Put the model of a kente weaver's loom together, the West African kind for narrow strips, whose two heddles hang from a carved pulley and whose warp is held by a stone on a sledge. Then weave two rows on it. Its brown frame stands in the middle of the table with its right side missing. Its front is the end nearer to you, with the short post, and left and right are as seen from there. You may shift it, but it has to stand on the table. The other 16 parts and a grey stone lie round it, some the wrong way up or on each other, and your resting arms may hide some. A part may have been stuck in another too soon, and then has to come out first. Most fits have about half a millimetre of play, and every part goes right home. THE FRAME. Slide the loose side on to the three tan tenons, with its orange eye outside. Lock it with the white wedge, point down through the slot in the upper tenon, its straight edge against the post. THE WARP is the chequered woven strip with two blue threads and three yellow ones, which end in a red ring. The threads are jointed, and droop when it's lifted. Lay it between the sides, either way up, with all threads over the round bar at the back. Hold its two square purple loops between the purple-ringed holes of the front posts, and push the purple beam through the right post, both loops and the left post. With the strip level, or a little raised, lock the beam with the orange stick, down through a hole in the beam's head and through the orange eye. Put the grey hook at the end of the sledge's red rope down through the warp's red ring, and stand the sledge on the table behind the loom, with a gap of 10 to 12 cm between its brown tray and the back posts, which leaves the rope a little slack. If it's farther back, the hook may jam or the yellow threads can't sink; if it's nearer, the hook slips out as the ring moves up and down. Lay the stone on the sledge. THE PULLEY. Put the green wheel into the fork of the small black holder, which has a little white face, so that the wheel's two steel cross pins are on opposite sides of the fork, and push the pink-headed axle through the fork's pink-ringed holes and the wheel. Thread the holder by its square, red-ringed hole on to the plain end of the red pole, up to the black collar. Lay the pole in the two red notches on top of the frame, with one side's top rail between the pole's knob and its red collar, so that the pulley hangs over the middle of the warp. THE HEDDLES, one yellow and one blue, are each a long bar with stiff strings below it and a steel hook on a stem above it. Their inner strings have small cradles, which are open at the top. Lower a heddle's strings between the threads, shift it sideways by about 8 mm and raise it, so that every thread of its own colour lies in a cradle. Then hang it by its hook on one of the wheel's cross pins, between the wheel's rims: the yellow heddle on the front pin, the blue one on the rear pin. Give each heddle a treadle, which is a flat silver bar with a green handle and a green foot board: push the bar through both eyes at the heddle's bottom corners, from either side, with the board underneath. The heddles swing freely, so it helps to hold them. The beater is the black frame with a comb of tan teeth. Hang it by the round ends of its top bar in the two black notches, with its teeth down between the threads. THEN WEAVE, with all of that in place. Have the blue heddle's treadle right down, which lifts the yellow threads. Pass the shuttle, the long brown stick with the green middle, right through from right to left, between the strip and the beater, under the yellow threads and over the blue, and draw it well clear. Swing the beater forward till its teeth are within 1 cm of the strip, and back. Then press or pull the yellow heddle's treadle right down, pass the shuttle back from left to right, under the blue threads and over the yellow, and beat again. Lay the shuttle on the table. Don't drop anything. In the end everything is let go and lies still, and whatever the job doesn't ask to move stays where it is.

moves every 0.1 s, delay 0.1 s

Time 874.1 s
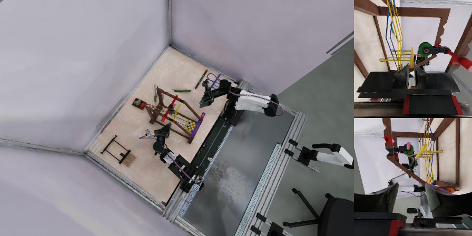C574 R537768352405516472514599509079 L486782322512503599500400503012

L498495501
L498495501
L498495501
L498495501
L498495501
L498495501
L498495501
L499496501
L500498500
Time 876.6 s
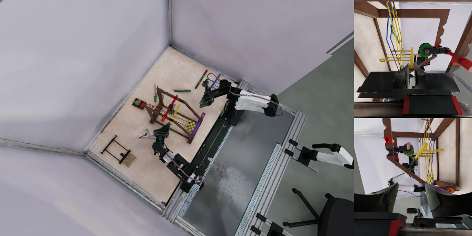C574 R537768352405516472514599509079 L485783322512501599501400501012

L501511499
L501511499
L500511499
L499511499
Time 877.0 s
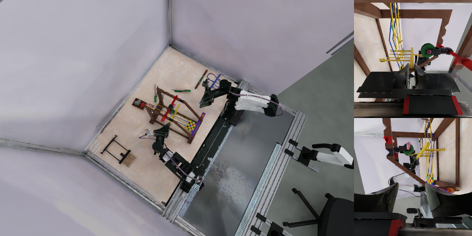C574 R537768352405516472514599509079 L484785323513501599501400501012

L498510499
L497509500
L498506500
L499504500
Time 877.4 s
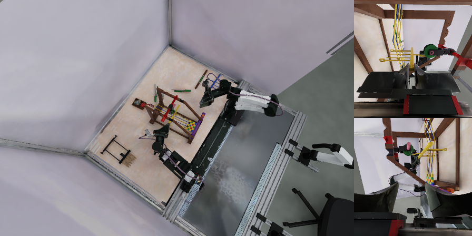C574 R537768352405516472514599509079 L484788323513502599500400502012

hold
hold
hold
hold
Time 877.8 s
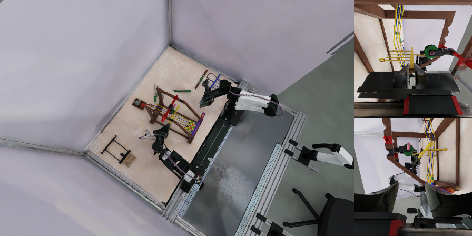C574 R537768352405516472514599509079 L484788323513502599501400501012

hold
hold
hold
hold
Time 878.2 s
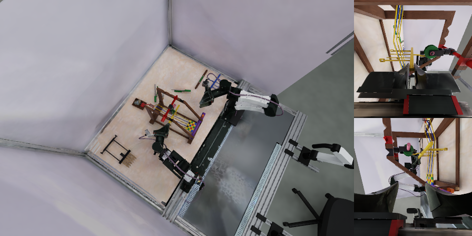C574 R537768352405516472514599509079 L484788323512501599501400501012

L500502500499500499527
L500503500499500499527
L500503500499500499524
L500503500
